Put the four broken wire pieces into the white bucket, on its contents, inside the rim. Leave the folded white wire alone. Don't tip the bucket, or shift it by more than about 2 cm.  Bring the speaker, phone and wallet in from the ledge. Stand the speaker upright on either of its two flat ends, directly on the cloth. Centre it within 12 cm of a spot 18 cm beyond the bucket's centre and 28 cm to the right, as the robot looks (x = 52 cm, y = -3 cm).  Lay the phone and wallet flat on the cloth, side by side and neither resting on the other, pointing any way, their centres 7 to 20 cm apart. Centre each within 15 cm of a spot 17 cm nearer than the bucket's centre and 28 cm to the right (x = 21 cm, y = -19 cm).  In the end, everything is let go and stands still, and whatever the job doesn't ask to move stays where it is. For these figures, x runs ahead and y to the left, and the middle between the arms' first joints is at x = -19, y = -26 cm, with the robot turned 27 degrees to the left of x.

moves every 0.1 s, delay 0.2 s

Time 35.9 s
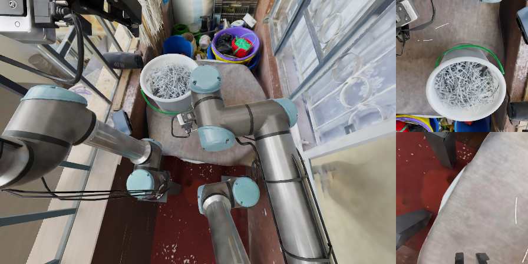C567 R503651319500600500464500593014 L460550330500588547400498505088

R470601570
R469611563
R476588545
R476592537
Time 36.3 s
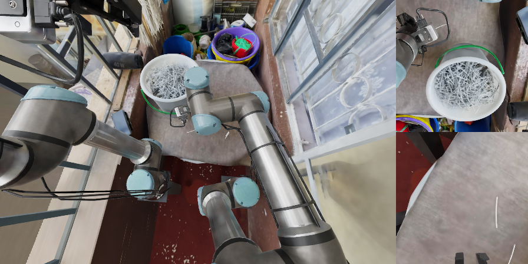C567 R497670336500600500465500594014 L460550330500588547400498505088

R477594528
R478599522
R479599516
R482591509500501500500
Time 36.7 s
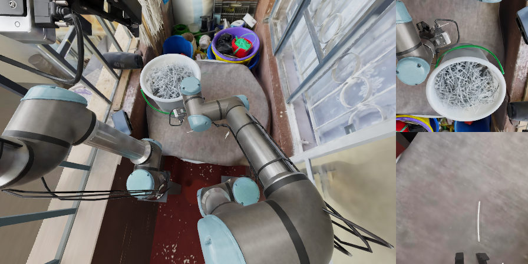C567 R491693347500600500465500594014 L460550330500588547400498505088

R486576503
R490557500
R494537498
R496521498
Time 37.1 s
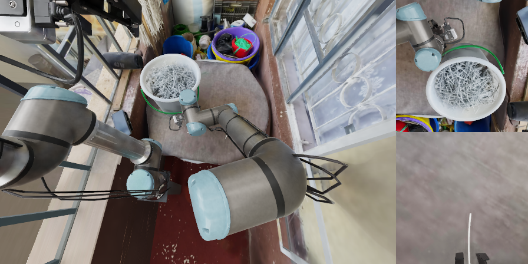C567 R486713350500600500465500594014 L460550330500588547400498505088

R498511498
R499505499
R499503499
R500502499
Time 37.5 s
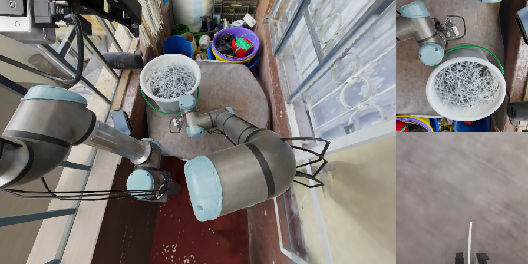C567 R485721349500600500466500594014 L460550330500588547400498505088

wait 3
R500502499
R499504500
R499505500
R499505500
R499505500
R499505500
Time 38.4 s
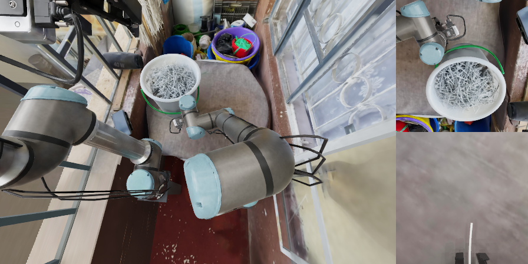C567 R485723349500600500466500594014 L460550330500588547400498505088

R499505500
R499505500
R499504500
R499504500
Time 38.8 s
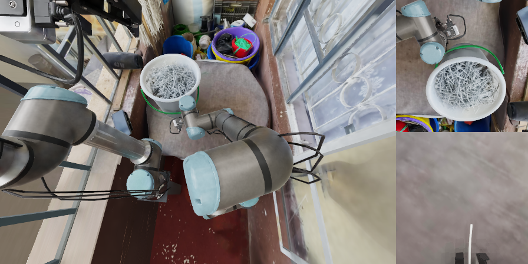C567 R485724349500600500466500594014 L460550330500588547400498505088

R500503500
R500504500
R500503500
R500504500
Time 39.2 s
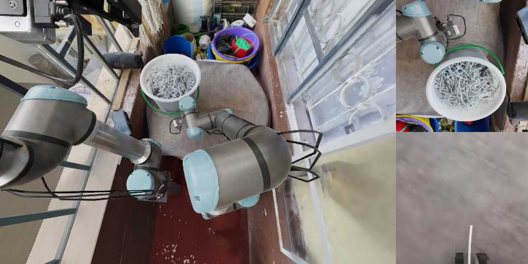C567 R485725350500600500466500594014 L460550330500588547400498505088

R500504500
R500504500
R500503500
R500502500
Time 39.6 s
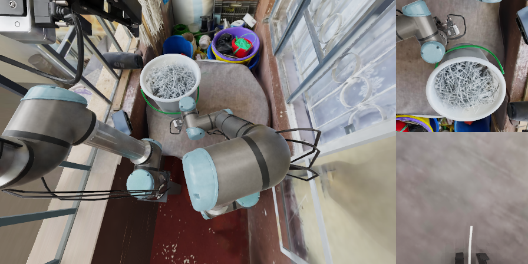C567 R485726350500600500466500594014 L460550330500588547400498505088

hold
hold
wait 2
R500501500500500500486
R500501500500500500486
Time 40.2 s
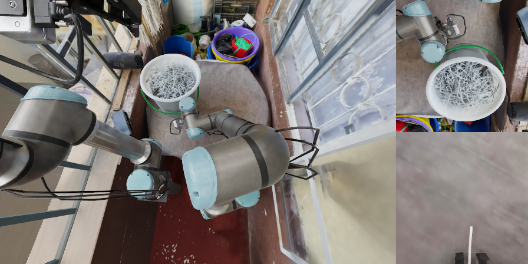C567 R485726350500600500466500594014 L460550330500588547400498505088

R500501500500500500486
hold
hold
hold
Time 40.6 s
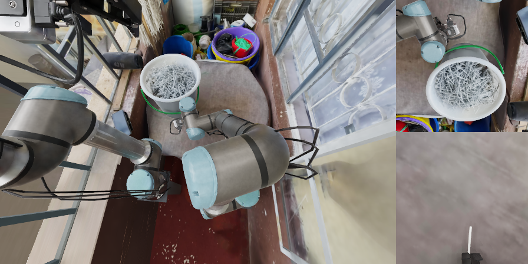C567 R484726350500600500466500594003 L460550330500588547400498505088

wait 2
R500495499
R501482499
R503462497500499500498
R506437495500498500498
R509414488501497500498
R514397479500496500498
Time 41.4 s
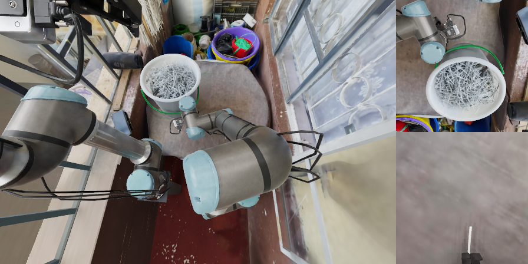C567 R485723349500600499465501594003 L460550330500588547400498505088

R517385467501496500498
R521382456500496500498
R517409462
R518414456
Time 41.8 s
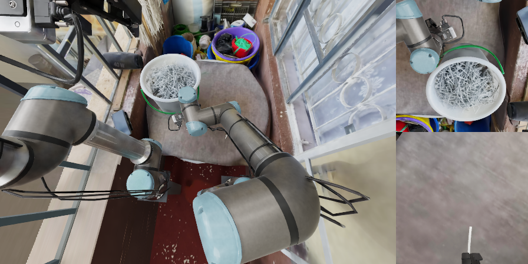C567 R487704346500600499463501593003 L460550330500588547400498505088

R518423453501497500498
R518430453
R515444459
R511462471
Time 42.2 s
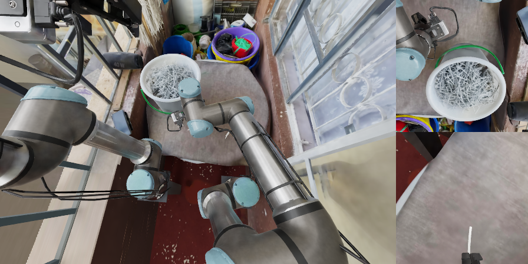C567 R492679334500600499461501592003 L460550330500588547400498505088

R507477482
R504487491
R502493496
R501496499
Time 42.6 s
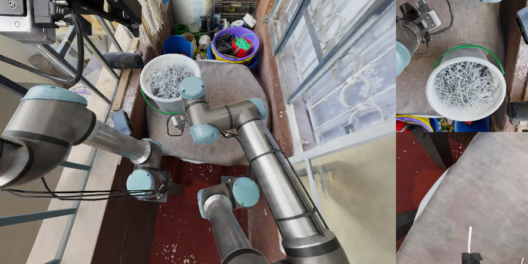C567 R495668326500600500459500591003 L460550330500588547400498505088

hold
hold
R500501502
R500501502
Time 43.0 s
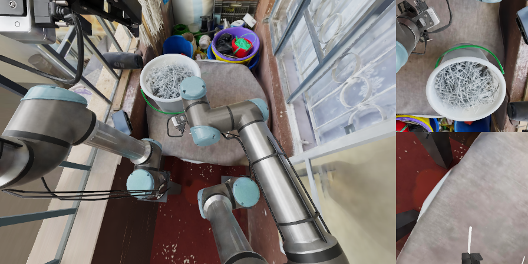C567 R495667325500600500459500591003 L460550330500588547400498505088

R500501502
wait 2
R498498504
R494491513500497500498
R487480528500495500498
R479469546500491500498
R470460563499488500498
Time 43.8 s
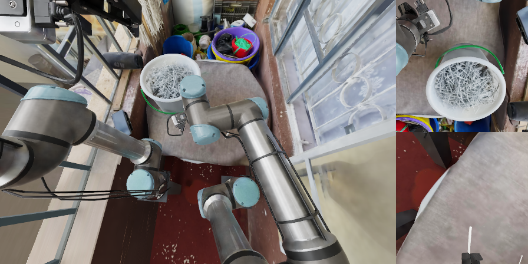C567 R495666327500600500459500591003 L460550330500588547400498505088

R461455580499485500498
R452454593500483500498
R445457602500481500498
R439463606500480500498
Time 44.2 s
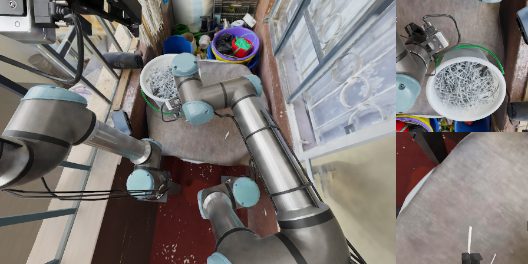C567 R489657341500600500451500587003 L460550330500588547400498505088

R436472606500480500498
R435481601500481500498
R437490592500482500498
R443497580500484500498
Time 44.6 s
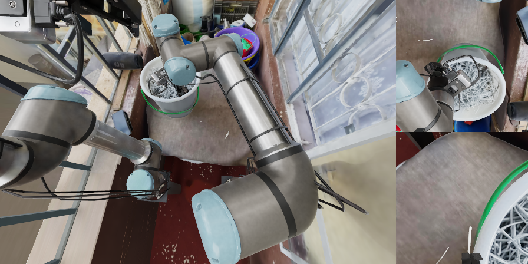C567 R474647366500600500437500578003 L460550330500588547400498505088

R451502565500486500498
R463504547500490500498
R475504529500493500498
R485503516499496500498
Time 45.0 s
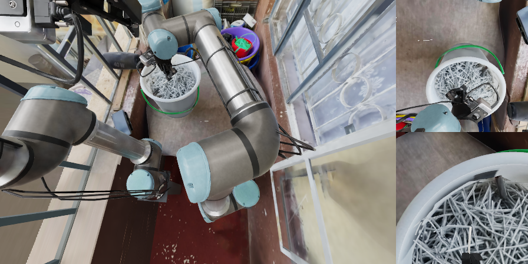C567 R460646387500600500427500569003 L460550330500588547400498505088

R492502507
R496501503
R497501500
R498500499
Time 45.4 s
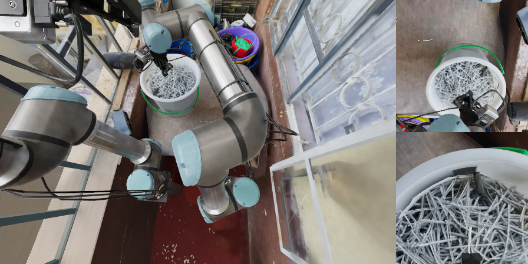C567 R456646392500600500425500566003 L460550330500588547400498505088

R498500499
hold
hold
R499500499
R499501498
R499501498
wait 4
R501504504500498500498
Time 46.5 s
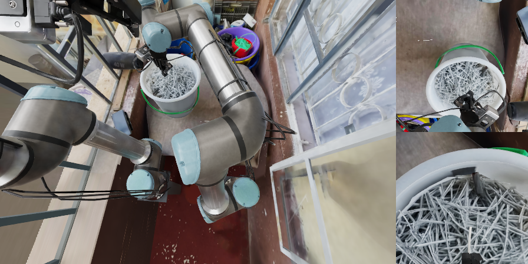C567 R456647392500600499424500565003 L460550330500588547400498505088

R505515514501491500498
R511530527501483500498
R517545538500476500498
R520552542500473499498
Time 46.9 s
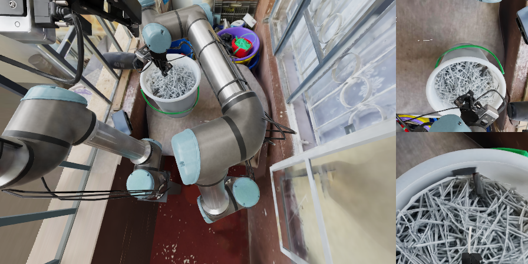C567 R456648393500600500422500563003 L460550330500588547400498505088

R519546537500476499498
R515534527500483499498
R510522517500490500498
R506512510500495500498
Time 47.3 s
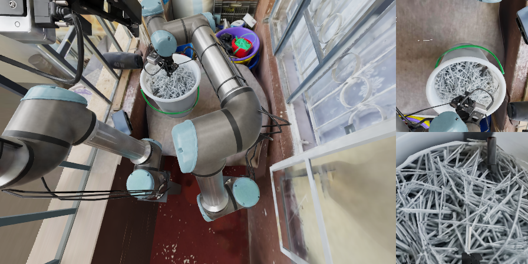C567 R459658402500600500411500546003 L460550330500588547400498505088

R504507505
R502504503
R502502502
R501502502
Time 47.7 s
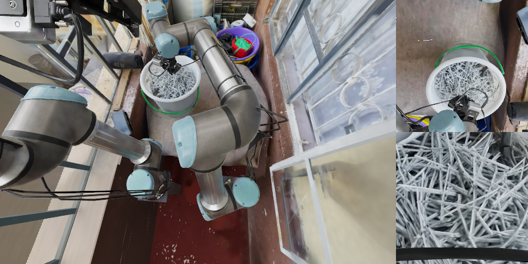C567 R461662405500600500409500540003 L460550330500588547400498505088

R501501502
R501501502
R501501501
R501501501
R501500501
R501500501
R501500501
R501500501
R501500501
R501500501500500500514
R501499501500500500512
R501499501500500500512
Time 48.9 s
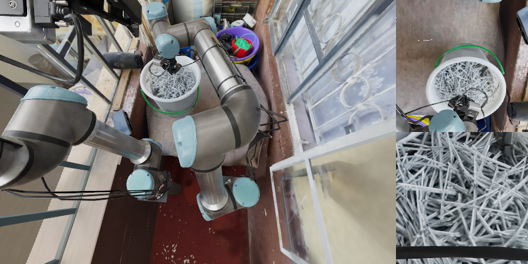C567 R461663405500600500408500540003 L460550330500588547400498505088

R501499501500500500512
hold
hold
hold
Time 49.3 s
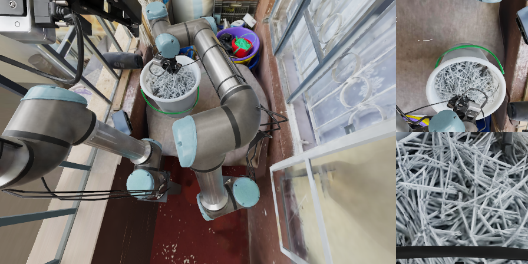C567 R461662405500600500408500540015 L460550330500588547400498505088

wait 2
R502497497500499500500
R509490488501495500500
R519480474502491501500
R532469456504485501500
R543461437505479502500
R552458419507474502500
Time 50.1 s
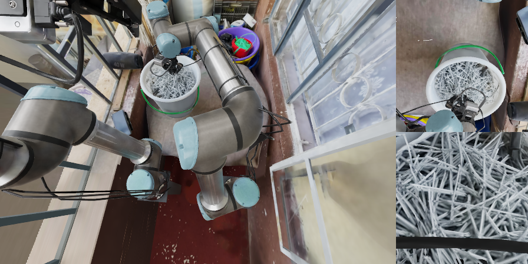C567 R463660403500600500407500537015 L460550330500588547400498505088

R559461404508470502500
R562469392509467501500
R548480414507474500500
R546490409508473500500
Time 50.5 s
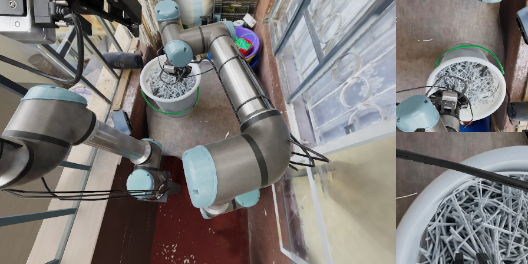C567 R473651389498600504402497521015 L460550330500588547400498505088

R544500407508472499500
R544509402509471498500
R541517402509471498500
R536524411509473497500
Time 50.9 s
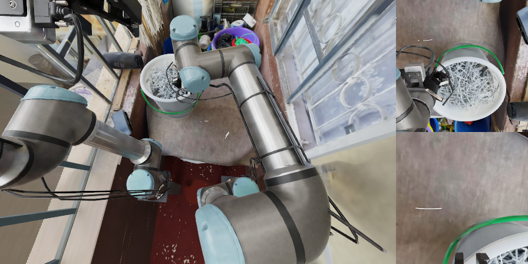C567 R488646363495599511400496493015 L460550330500588547400498505088

R528526425508477498500
R520523445506483498500
R513516465504489499500
R507510480502493499500
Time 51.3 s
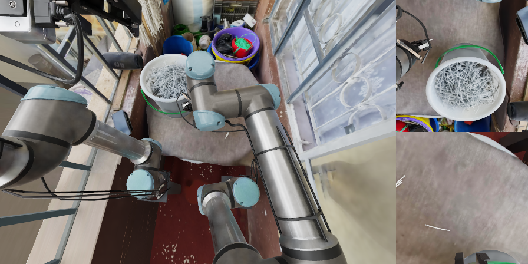C567 R497651341494598517404499471015 L460550330500588547400498505088

R504506490501497499500
R502503495
R501502497
R500501498
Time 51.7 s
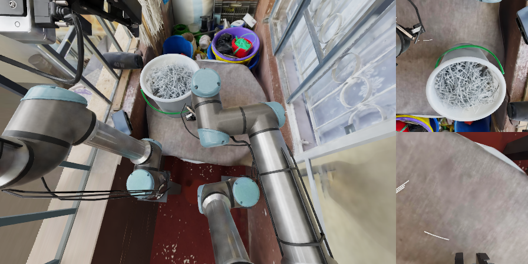C567 R500654335493598519407501464015 L460550330500588547400498505088

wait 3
R500501500
R500504503500503501500
R501508508499507501500
R501513513498512502500
R502519519497518503500
R503525524496523503500
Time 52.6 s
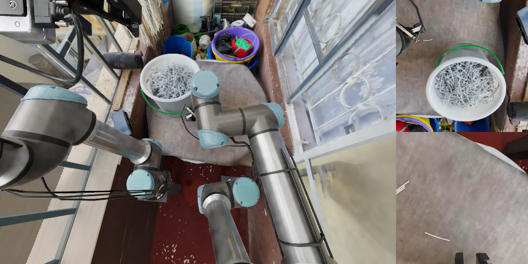C567 R500655335494598519406501466015 L460550330500588547400498505088

R503530529496528504500
R504536532495533504500
R505541535495537505500
R507546536494540505500
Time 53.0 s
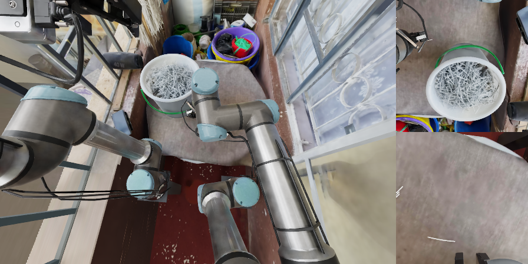C567 R500660341494598517401497483015 L460550330500588547400498505088

R508551537494543505500
R509555537493546504500
R510558536493548504500
R511561535493549504500
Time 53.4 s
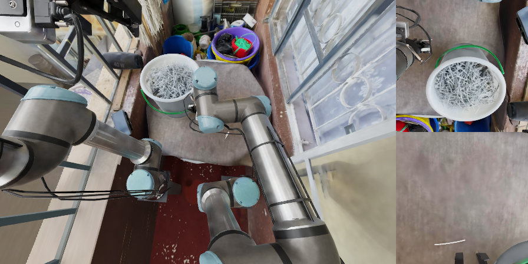C567 R501670349496599514401493516015 L460550330500588547400498505088

R512563532494550503500
R512564530494550503500
R513565526494549503500
R513565523494549502500
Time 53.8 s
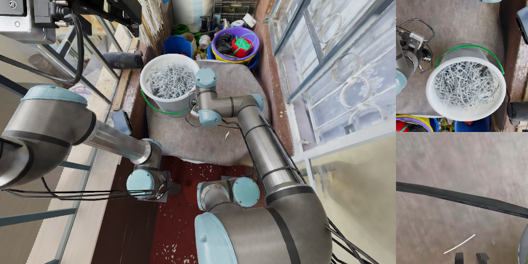C567 R503685358497599510416492554015 L460550330500588547400498505088

R513563520494547502500
R513561516495545501500
R513558513495543501500
R512554510496539500500
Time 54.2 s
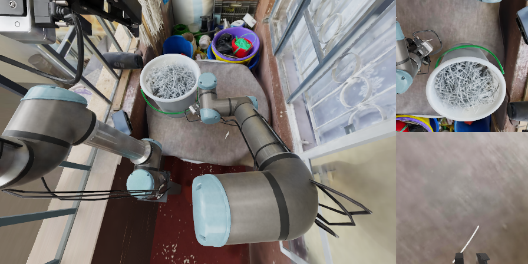C567 R506700364498600506445494583015 L460550330500588547400498505088

R512549508496536500500
R510543506497531500500
R509536504497527500500
R507529503498521500500
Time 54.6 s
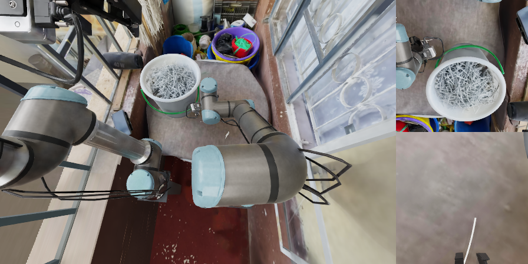C567 R509713367499600502475498597015 L460550330500588547400498505088

R506521502498516500500
R504514501499510500500
R503508500499506500500
R502505500
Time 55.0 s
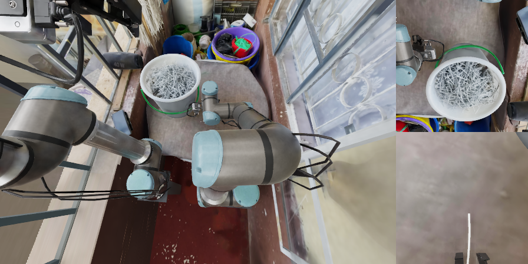C567 R510721368500600500494499600015 L460550330500588547400498505088

R501502500
hold
hold
hold
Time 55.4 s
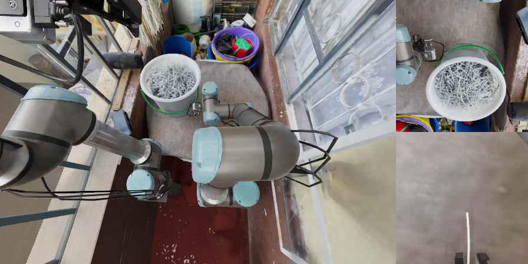C567 R511722368500600500498500600015 L460550330500588547400498505088

R501502500
R501504500
R501505500
R500506500
R500506499
R500506499
R500505499
